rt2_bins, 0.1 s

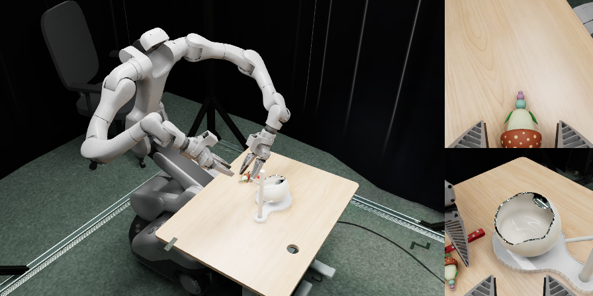R 477 -116 190, 50 56 -66, 74 -67 0, 42. L 454 72 26, -19 -49 -85, -93 36 0, 63. Camera 1233 -1289 1257, -46 68 -56, 83 56 0

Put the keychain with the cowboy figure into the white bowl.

0 128 129 128 128 128 128 164 129 128 130 127 127 128 134
